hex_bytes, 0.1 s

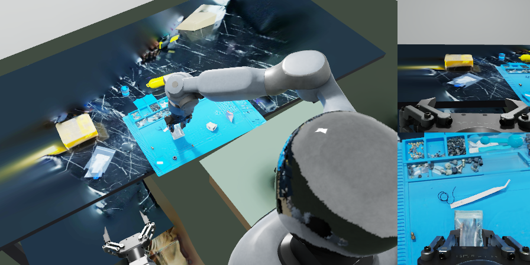R -76 1080 794, -10 97 21, 91 0 42, 32. L -216 1015 428, -42 28 86, 90 -2 44, 103. Camera 1128, 0 81 59, 100 0 0

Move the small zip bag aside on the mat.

7F880E801800800800CB2800800800800800800000
